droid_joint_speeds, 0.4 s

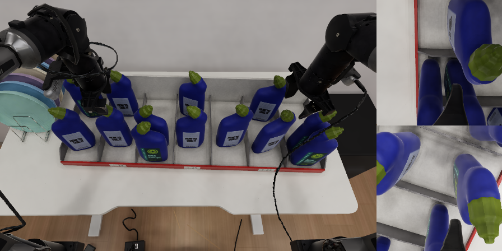R joints 3 96 -77 0 71 74, 336 -283 264, 3 0 -100, -95 -32 -3, 60. L joints -16 101 -84 2 72 -109, 349 214 263, 5 -2 -100, 100 3 5, 59. Camera 1 4 725, 51 -1 -86, -1 -100 1

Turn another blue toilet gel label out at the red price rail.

[0.00, 0.23, 0.28, 0.00, -0.41, 0.00, 0.40, 0.01, 0.24, 0.22, 0.01, -0.30, 0.04, 0.40]
